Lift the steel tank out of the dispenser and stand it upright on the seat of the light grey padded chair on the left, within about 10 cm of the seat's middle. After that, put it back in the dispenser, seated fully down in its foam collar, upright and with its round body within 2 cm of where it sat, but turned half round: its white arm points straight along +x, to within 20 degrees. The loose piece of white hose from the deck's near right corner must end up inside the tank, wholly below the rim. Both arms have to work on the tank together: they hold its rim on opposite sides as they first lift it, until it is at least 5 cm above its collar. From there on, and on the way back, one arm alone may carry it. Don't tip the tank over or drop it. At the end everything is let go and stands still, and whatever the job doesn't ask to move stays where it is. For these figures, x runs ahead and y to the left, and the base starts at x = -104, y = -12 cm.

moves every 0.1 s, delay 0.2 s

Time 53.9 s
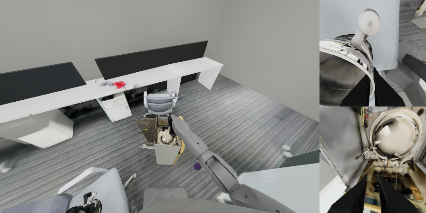C547 R531709341511597479514520597026e570643255 L370767220505600502594494534006e452653181 E500547

R499502499 L497516500
R498502498 L498506501
L497500502
L497500501
L497500501
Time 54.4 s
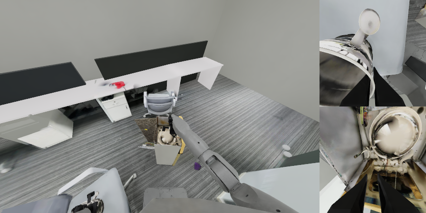C547 R532709341511597479514520597026e571643256 L370774218505600501594495535006e448654188 E500547

L497500501
L497500500
hold
hold
hold
hold
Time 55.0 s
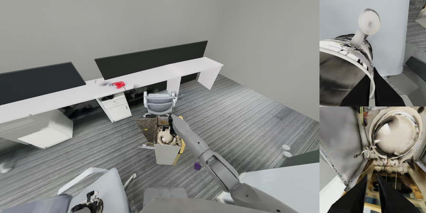C547 R532709341511597479514520597026e571643256 L369774219505600502594495534006e447654188 E500547

L500504500
L501507500
L501508499
L501508501
L500508502
L498506502
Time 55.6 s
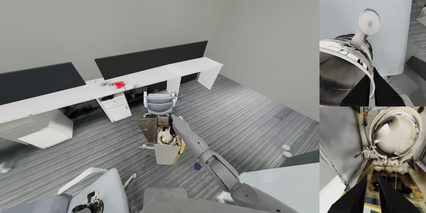C547 R532709341511597479514520597026e571643256 L370777218505600501594495534006e446654189 E500547

L498506502
L499507501
L499506501
L500506501
L501507500
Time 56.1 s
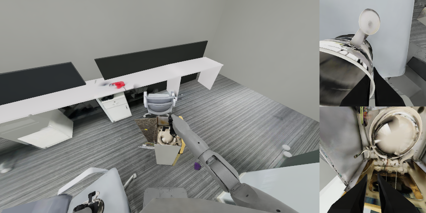C547 R532709341511597479514520597026e571643256 L369779218505600501594495534006e445654191 E500547

L502508501
L500500500
L500500500
L503502499
L504503500
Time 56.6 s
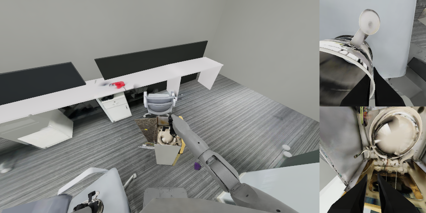C547 R532709341511597479514520597026e571643256 L368779219504600501594496534006e443654192 E500547

L503503500
R502507500498500500500 L503504500
R503514499 L503505500
R504522498496499500500 L503504500500500499528
R504527495495498500500 L501503500500500500528
R504529496494498499500 L501496499499499500523
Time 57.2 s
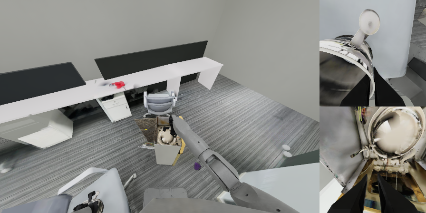C547 R534712341512597477515521597026e571642257 L368780219504600501594496534008e444654192 E500547

R502528497495498499500e492494513 L503489499
R502527497495498500500e492493514 L504480499
R505526496495498499500 L506477495
R506525494496500499500 L509475491499500498500
R503522492 L510474492
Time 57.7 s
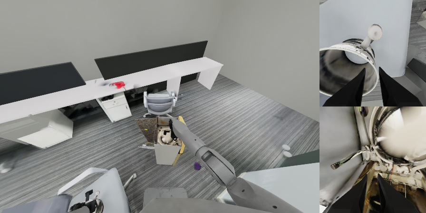C547 R537727339514594469512530595026e567640261 L365771220502600502594497534033e446653188 E500547

R499519489 L508483490500508499500
R498518488 L508494486500515499500
R499519486 L508500479499523499506
R501521482 L505498473498528499506
R501520482 L499496469498531500507e479483456
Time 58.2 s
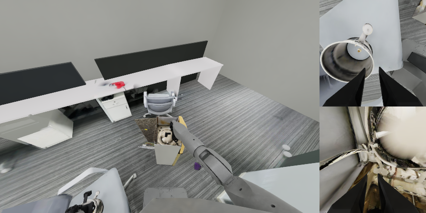C547 R540734337515594468513530595026e565639261 L368763218504600503598496520034e449651177 E500547

R500519483e503505494 L493493471499532501500e475481457
R500516486e503503497 L488492468498532501506
R502512489 L490494470498532500505
R502507495 L488495473498532500507
R501504497 L487495476499533500505
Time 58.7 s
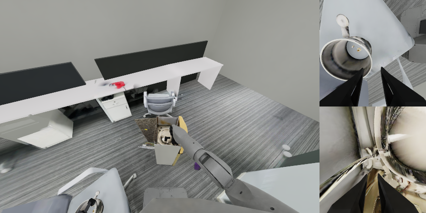C547 R538742330514593467511531594026e565641258 L368761206504600500592496460045e439643159 E500547

R501503498 L484494477499533501506
R500503498 L481494477498532501500
R500503498 L480496479498532500500
R500502498 L478498484498532500500
R500502498 L476499485498532501500
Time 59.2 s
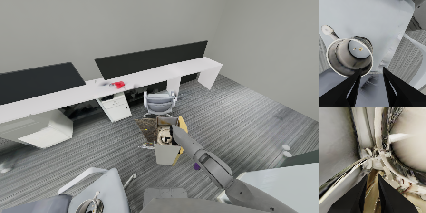C547 R538743330514593467511531594026e565641258 L363759199503600499559497419053e427634150 E500547

R499502498 L475499488499532501500
R500502498 L475499491499532501500
L473499491498532501500
L473499495498532501500
L472498498498532502500
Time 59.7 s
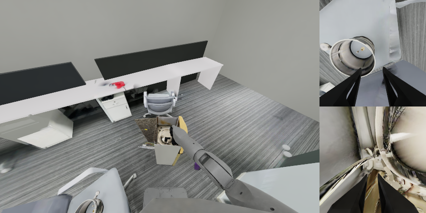C547 R539743329514593467512532594026e565642258 L353759196502600499499499400053e409625149 E500547

L472497502498532502500
L474498504498531502500
L477498505499525502500
L480498505499519502500
Re503499504 L487499504500510501500
